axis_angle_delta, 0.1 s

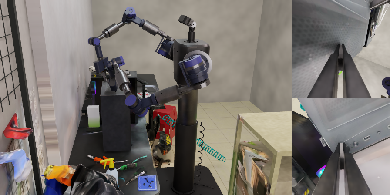R 531 -358 472, -17 0 -98, 49 86 -8, 0. L 441 -163 473, -13 -71 -70, -13 -68 72, 0. Camera 431 1775 1091, -10 -93 -34, -99 11 0

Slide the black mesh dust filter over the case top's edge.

right position: 0.0 -0.1 -0.2; rotation: -0.95 -0.31 0.05 0.1
left position: 0.1 1.5 -0.2; rotation: 0.96 0.28 0.06 0.6
